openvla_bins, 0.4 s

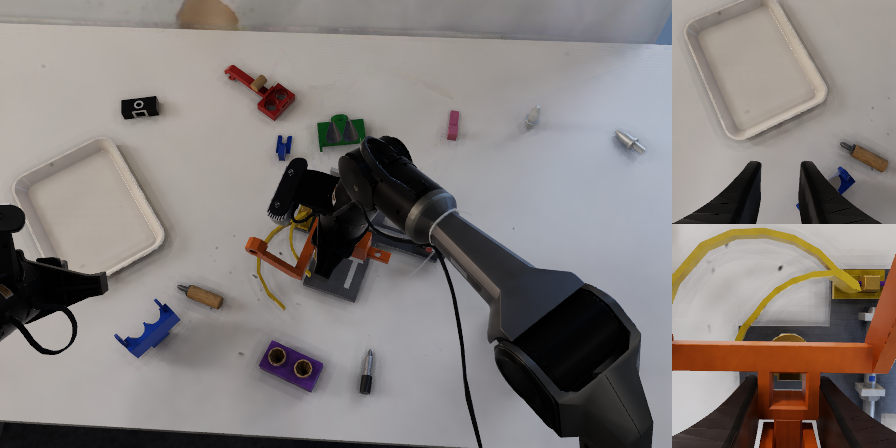R -7 19 838, -22 34 91, 35 -85 40, 30. L -319 54 678, -7 -16 98, 100 -8 5, 21. Camera 873, -2 -43 -90

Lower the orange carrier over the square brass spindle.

128 128 128 128 128 128 0 128 128 128 128 127 127 53
